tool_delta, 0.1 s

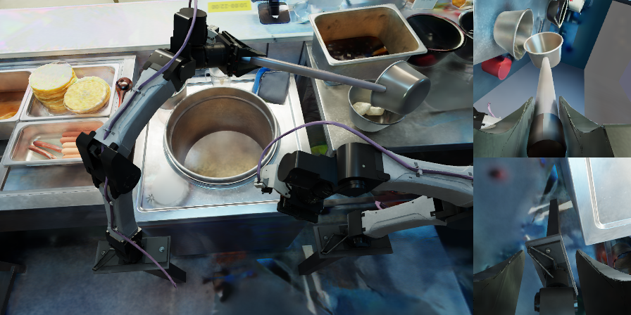R 146 677 224, -35 93 6, 20 1 98, 54. L 47 501 558, 85 31 43, 20 -94 29, 26. Camera 1152, -1 88 48, 100 2 0

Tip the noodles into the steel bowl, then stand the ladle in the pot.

R500500500500500500501 L494526459497501503474
